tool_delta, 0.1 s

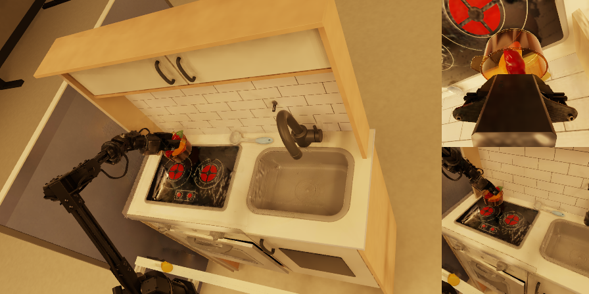R -509 687 590, 38 83 41, -69 -5 72, 33. Camera 813, -38 74 56, 89 46 0

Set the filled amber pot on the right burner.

R497506481503512545499
